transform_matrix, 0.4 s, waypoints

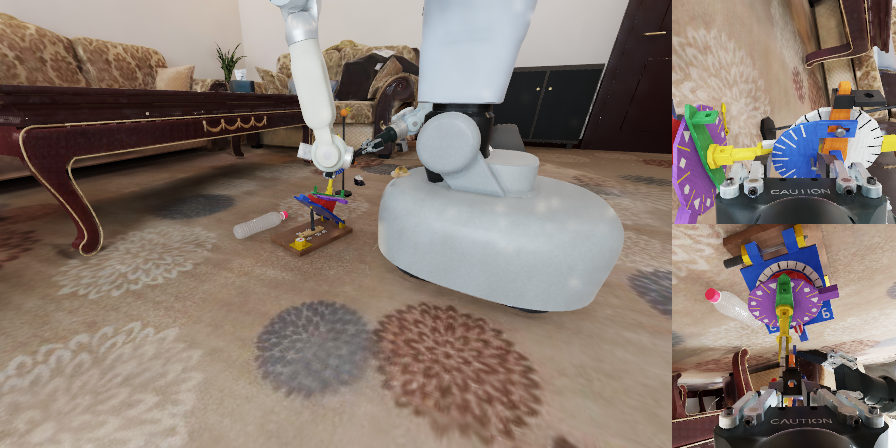R 371 -118 281, 44 82 -36, -85 51 14, 20. L 408 -18 252, 48 -82 -32, -4 -39 92, 49. Camera -126 840 474, 47 -78 -41, -86 -52 0
right matrix: -0.299 -0.847 0.440 0.371 -0.247 0.514 0.821 -0.118 -0.922 0.137 -0.363 0.281; gripper: 0.020
left matrix: 0.878 -0.043 0.477 0.408 0.426 -0.388 -0.817 -0.018 0.220 0.921 -0.322 0.252; gripper: 0.049

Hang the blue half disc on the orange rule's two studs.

right matrix: -0.301 -0.846 0.439 0.371 -0.248 0.514 0.821 -0.118 -0.921 0.138 -0.365 0.281; gripper: 0.000
left matrix: 0.878 -0.040 0.477 0.407 0.426 -0.389 -0.817 -0.013 0.218 0.920 -0.324 0.246; gripper: 0.006
